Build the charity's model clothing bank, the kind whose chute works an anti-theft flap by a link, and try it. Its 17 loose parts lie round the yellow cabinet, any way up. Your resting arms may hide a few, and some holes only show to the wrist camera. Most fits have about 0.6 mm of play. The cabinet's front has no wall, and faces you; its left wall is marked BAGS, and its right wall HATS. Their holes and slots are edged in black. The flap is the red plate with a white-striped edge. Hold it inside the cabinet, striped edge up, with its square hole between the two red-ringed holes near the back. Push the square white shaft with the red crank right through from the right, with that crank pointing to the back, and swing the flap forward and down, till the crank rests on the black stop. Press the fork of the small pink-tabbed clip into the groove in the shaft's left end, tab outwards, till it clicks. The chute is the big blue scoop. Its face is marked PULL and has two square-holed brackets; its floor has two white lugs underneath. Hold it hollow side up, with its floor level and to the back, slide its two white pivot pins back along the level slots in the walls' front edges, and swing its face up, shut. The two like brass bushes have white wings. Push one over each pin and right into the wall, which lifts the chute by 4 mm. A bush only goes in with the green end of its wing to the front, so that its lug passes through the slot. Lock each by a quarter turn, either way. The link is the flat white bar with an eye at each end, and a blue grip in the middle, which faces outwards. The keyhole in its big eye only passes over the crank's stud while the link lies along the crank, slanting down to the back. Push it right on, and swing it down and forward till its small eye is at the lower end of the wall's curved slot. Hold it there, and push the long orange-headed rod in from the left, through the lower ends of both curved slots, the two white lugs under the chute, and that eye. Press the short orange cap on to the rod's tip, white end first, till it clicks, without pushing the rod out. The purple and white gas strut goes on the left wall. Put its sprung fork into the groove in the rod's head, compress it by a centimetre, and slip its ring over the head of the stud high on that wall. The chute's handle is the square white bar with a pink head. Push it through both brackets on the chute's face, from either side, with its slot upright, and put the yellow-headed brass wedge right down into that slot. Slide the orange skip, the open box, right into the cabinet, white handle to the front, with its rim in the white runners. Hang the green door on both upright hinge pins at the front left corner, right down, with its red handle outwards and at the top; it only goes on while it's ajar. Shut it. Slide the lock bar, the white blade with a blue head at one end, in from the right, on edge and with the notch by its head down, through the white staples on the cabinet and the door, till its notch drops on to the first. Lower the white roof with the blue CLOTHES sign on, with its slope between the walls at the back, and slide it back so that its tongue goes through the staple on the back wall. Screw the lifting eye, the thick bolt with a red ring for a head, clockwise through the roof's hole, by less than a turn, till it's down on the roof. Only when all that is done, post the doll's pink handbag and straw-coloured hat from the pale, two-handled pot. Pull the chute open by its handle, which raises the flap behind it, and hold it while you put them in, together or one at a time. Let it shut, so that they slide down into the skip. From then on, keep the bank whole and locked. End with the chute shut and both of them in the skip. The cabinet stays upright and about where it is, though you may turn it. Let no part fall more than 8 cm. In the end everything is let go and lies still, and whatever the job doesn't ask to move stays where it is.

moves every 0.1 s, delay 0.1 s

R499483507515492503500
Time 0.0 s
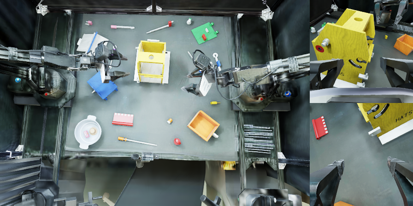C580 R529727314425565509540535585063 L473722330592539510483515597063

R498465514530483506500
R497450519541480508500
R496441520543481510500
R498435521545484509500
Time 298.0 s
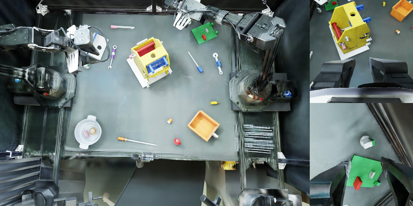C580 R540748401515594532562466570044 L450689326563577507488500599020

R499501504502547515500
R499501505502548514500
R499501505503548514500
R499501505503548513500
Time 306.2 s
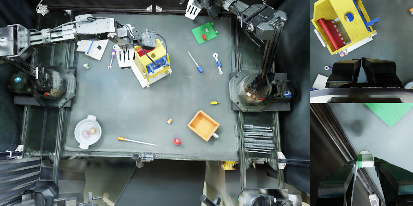C580 R543752411501599516460515409023 L478705332514599500495501600000

R474485504527471505490 L531512511497503518500
R472484500526469505490 L517509507498501510500
R471484496525468505490 L505508505499500503500
R470484491523467504490 L500503503
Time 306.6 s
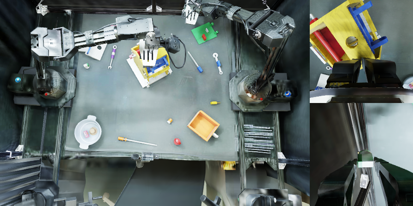C580 R535748413486589543489542410023 L489713335493600497497503600000

R469484487522466504490 L499503502
R470485482522465503490 L498504502
R470486478521465503490 L498503502
R471487473521465502490 L499502502
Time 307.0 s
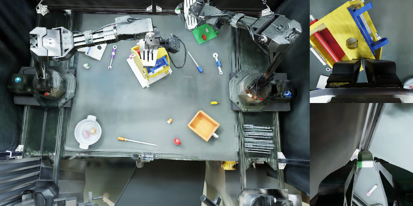C580 R526744410463575555520564426023 L489713335495600497497503600000

R472489470521465501490 L499502502
R474489468521465501490 L498502502
R476490465521465501490 L498502502
R479490465522466502490 L499502501
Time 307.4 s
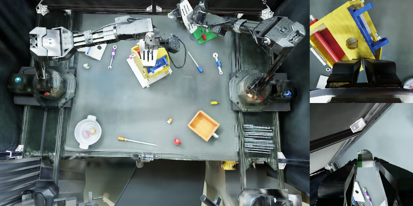C580 R517742401440562551545579458023 L489713335495600497497503600000

R482491463523466502490 L498503502
R485492463523467502490 L498503503
R488492464523468502490 L499502502
R492493465524469503490 L499502502
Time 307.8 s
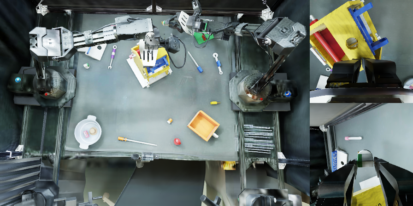C580 R511739389421548538553585502023 L489713335495600497497503600000

R494495466525470504490 L499503502
R498495466525471505490 L498502501
R500499466524472505490 L498503502
R503499468525473507490 L499502502
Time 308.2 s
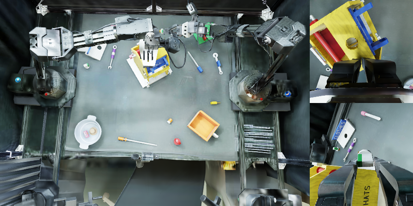C580 R509736378409536520541579547023 L489713335495600497497503600000

R505499469525473508490 L498503502
R508499469525474509490 L498503502
R510500468524474510490 L498503502
R513498470523475512490 L499502502
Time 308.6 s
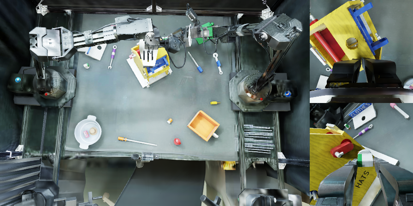C580 R510735367403524498513559580023 L489713335495600497497503600000

R516498470523475514490 L499502502
R521498470523476516490 L498503502
R524498471522476517490 L498502502
R528498471520476519490 L498503502
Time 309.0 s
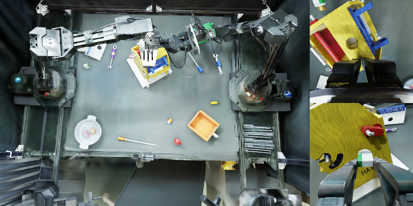C580 R516734357404512474478529593023 L489713335495600497497503600000

R531497472519476520490 L499502502
R519496479512483515490 L499502502
R506496484506489510490 L498503502
R495498488502495505490 L498503502
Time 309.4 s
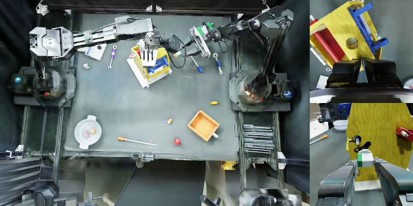C580 R524733349412501453453502588023 L489713335495600497497503600000

R491499490500497502490 L498502502
R492499492 L498502501
R495500496 L498503501
R497499499 L499502502
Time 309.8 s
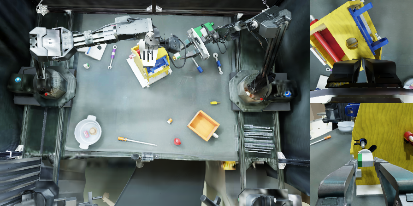C580 R523732346413500450450500587023 L489713335495600497497503600000

R497500499 L499502502
R497500499 L498502502
R498500498 L499502502
R498500498 L498502502
R498500498 L498502502
R498499499 L498502502
R498499499 L498503502
R498499499 L498502502
R497499498 L499502502
R498499499 L498503501
R498500498 L498503502
R498500498 L498503502
R497500499 L499502502
R498500498 L499501502
R497500499 L498502502
R498500498 L498503502
R498499499 L498503502
R498500498 L498503502
R498499498 L498504502
R498500498 L498503502
R498500498 L499502502
R497500498 L499503501
R498500498 L498503502
R498499498 L498504501
R498500498 L498507501
R498500498 L498509502
R498500498 L499510502
R498500498 L498511502
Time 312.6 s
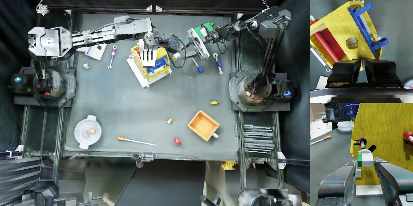C580 R523732346413500450450500587023 L489713335496600497497503600000

R498500498 L498512502
R498500498 L499513501
R498499499 L498513502
R498500498 L498514502
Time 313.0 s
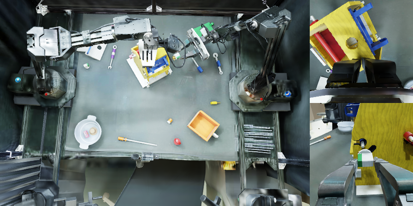C580 R523732346413500450450500587023 L489713335497600497497503600000

R497499499 L498515502
R498499499 L498514502
R498500498 L498514502499500503500
R498500498 L498515501499500503500
R498500498 L498514502499500503500
R497500499 L498514502499501503500
R498500498 L498514502
R498499499 L498515502499500503500
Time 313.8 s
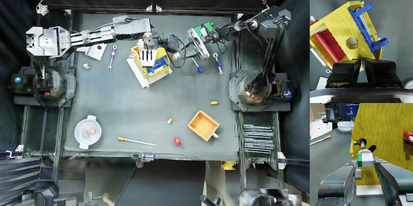C580 R523732346413500450450500587023 L489713335498600497497503600000

R498500498 L498514503
R498500498 L498515502
R498500498 L498515502499500503500
R498499498 L498515502499500503500
R498500498 L498515502
R498500498 L498515503
R498499499 L498515502
R498499498 L498515502
R498500498 L498515503
R498499498 L498515502
R498500498 L498515502
R498500498 L498514502
R498500498 L498514502
R498500498 L498514503
R498499498 L498515502
L498515502499500503500
R498500498 L498514502499500503500
L498514502499500503500
L498514502
R499499499 L498514503
R499500499 L498514503
R499499499 L498514502
L498515502499500503500
R497500496498499503490 L498515502500500503500
R495501493496499504490 L498514501499500503500
R495502493496499504490 L498514502499500503500
R494500495497499503490 L498515502499500503500
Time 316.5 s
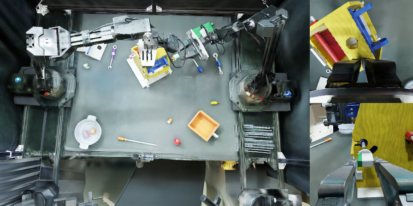C580 R522733345414496450449501586023 L489713335498600497498503600000

R493499497 L498514502
R491498496500500502490 L498514502
R493499497 L498515502500500503500
R496499498 L498514502
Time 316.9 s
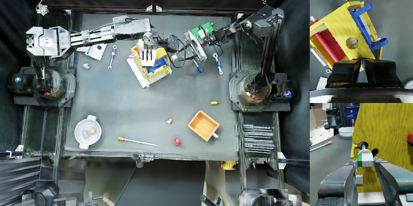C580 R520733344414494450449502586023 L489713335498600497498503600000

R498499499 L498514502
L498514502
L498514501499500503500
L498515502499500503500
L498514502499500503500
L498514502499500503500
L498514502499500503500
L498514502499500503500
R499501499 L498515502500500503500
R497500499 L498515502499500503500
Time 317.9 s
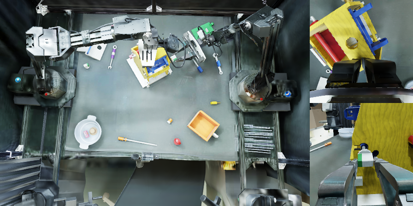C580 R519733343414493450450501586023 L489713335498600497498503600000

R497500498 L498514502499500503500
R496500497 L498515502499500503500
R496501498 L498515502500500503500
R496500498 L498515502499500503500
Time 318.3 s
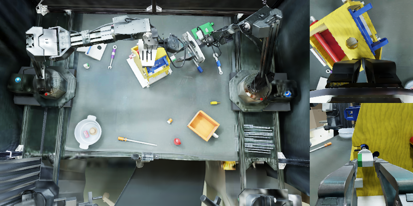C580 R518733343414493450449501586023 L489713335498600497498503600000

R498501498 L498514502499500503500
R499500500 L498514502499500503500
L498514502499500503500
L498514503500500503500
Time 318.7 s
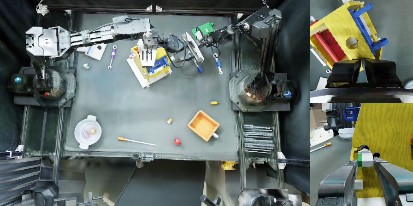C580 R517733342414493450449501586023 L489713335498600497498503600000

L498515502499500503500
L498515502499500503500
L498515502499500503500
L498515502499500503500
R499498500502499498490 L498515502500500503500
R498497499503499497490 L498514503500500503500
R498497499503499498490 L498514502499500503500
R500497499 L499514502
R501497500 L498514502499500503500
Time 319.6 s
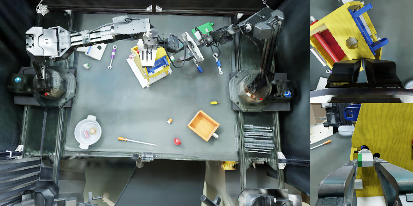C580 R517733342414496449449500586023 L489713335498600497498503600000

R500498499 L498514502499500503500
L498514502
R500497500 L498515502500500503500
R500498500 L498515503500500503500
R500498500 L498515502499500503500
R500497500 L498515502499500503500
L498515502499500503500
R500498500 L498515502499500503500
R500498500 L498515502499500503500
R500498500 L498514502500500503500
R500498500 L498514502
R500498500 L498514502499500503500
R500497499 L498514502499500503500
R500498499 L498514502500500503500
R500498499 L498515502499500503500
R500497500 L498514502499500503500
R500497500 L498514502499500503500
R500498499 L498515502499500503500
R500498499 L498514502499500503500
R500497500 L498514502499500503500
R500498500 L498514502499500503500
R500498499 L498514502499500503500
R501496500500500499490 L498514502499500503500
R501495500500500498490 L498514502499500503500
R501495499 L498514502499500503500
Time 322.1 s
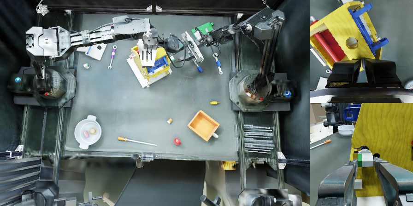C580 R516732342414497449449500586023 L489713335498600497498503600000

R501497499 L498514502499500503500
R501498498 L498515502500500503500
R502499499 L498515502500500503500
R502499498 L498515502499500503500
R502498498 L498515502499500503500
R501498499 L498515501499500503500
R501498498 L498515502499500503500
R501499498 L498515502499500503500
R502498499 L498515502499500503500
R501498499 L498514502499500503500
R501498499 L498515502500500503500
R501499498 L498514502500500503500
R501498498 L498515502499500503500
R501498498 L498515502499500503500
R502498499 L498514502
R501498498 L498515502500500503500
R501499498 L498514502
R501498499 L498514502499500503500
R501499498 L498514502499500503500
R501499498 L498514501499500503500
R502498499 L498515502499500503500
R502499499 L498514502500500503500
R502499499 L498514502499500503500
R501498498 L498515502499500503500
R500498498 L498514502500500503500
R499499497 L498514502499500503500
R498499497 L498514502499500503500
R497499496 L498514502
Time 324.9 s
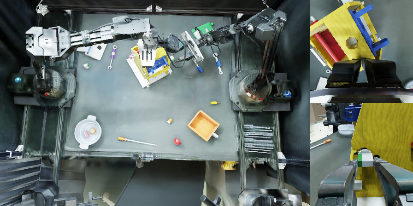C580 R516732342414498449449500586023 L489713335498600497498503600000

R496499497 L498515502499500503500
R495498494 L498515502500500503500
R500500500 L498515502499500503500
R500500500 L498514502499500503500
L498514502499500503500
L498514502499500503500
R500501500 L498514502499500503500
R501500501 L499514502500500503500
L498514502499500503500
L498514502499500503500
L498515502499500503500
L498515502499500503500
L498515502500500503500
L498515502499500503500
L498515502499500503500
L498515502499500503500
L498514502499500503500
L498514502499500503500
R501500500 L498515502499500503500
L498514502500500503500
L498515502499500503500
L498514501499500503500
L498514502499500503500
L498514502499500503500
L498515502499500503500
L498514502499500503500
L498514503500500503500
L498515502499500503500
L498514502499500503500
L498514502499500503500
L498515502499500503500
L498514502500500503500
R500500498501499500490 L499515502499500503500
R500500498 L498514502499500503500
L498514502
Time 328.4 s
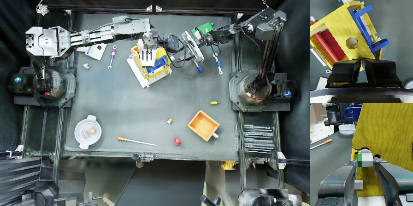C580 R517732342414498448448501586023 L489713335498600497498503600000

L498515502499500503500
L499515502499500503500
L498515502500500503500
L498516502500500503500
L498515501499500503500
L498515502499500503500
L498516502499500503500
L498515502500500503500
R499500499 L498514502499500503500
R497499498 L498514502499500503500
R496500498 L498514502499500503500
R495500496 L498514502499500503500
R495500496 L498514502499500503500
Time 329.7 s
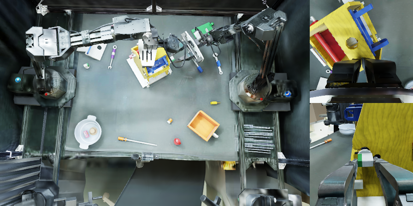C580 R517732342414499448448500586023 L489713335498600497498503600000

R494499496 L498514502500500503500
R500500500 L498514502499500503500
L498515502499500503500
L498515503499500504500
L498515502499500503500
L498515502500500503500
R500499501 L498515502499500503500
L498515502500500503500
L498515502499500503500
L499515501499500503500
L498515502499500503500
R500500502 L498515502499500503500
L499515502499500503500
L498515502499500503500
L498515502500500503500
R500501501 L498515502500500503500
R499501502500501499490 L498515502499500503500
R499501502 L498515502499500504500
L498514502499500503500
L498515502499500504500
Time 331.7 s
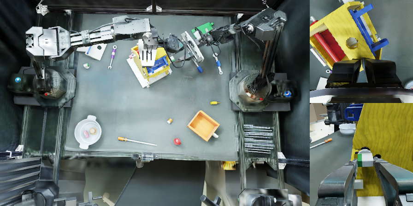C580 R517732342415499448448500585023 L489713335498600497498503600000

L498514502499500503500
L498514502499500503500
L498515502499500503500
L498515502499500503500
L498515502500500503500
L498515502499500503500
L498516501499500503500
R501498500 L498516502499500503500
R501498500499500501490 L498516502499500504500
R501498499 L498516502499500503500
R501498499 L498515502499500503500
L498514502499500503500
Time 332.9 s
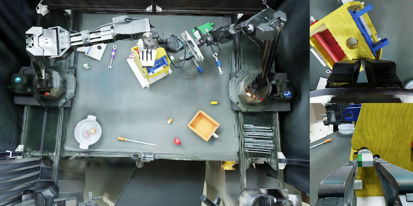C580 R516732342414499449449500586023 L489713335498600497498503600000

L498515502499500503500
L498514502500500503500
L498514502500500503500
L498514502499500503500
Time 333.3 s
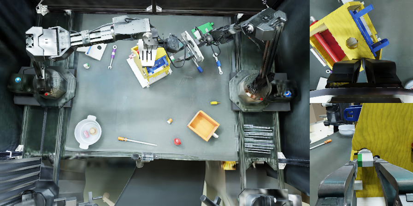C580 R516732342414498449449500586023 L489713335498600497498503600000

L498514502499500503500
L498514502499500503500
L498514502499500503500
L498514502500500503500
L498514502499500503500
L499514502499500503500
L498515502499500504500
L498514502500500503500
L498515502499500504500
L498515502499500503500
L498516502499500503500
L498516502499500503500
L499516502499500503500
L498515502499500503500
L498515502499500503500
R499500500501500500490 L498515502499500503500
L498516502499500503500
L498516502499500503500
L498515502499500503500
L498515502499500504500
L498514502499500503500
L499515502500500503500
L498515502500500503500
L498514502499500503500
R499500499 L498515502499500503500
R498500499 L499515502499500503500
R497500498 L498515502499500504500
R496500496 L498515502499500503500
R495499495 L498515502499500503500
R495500494 L498516502499500503500
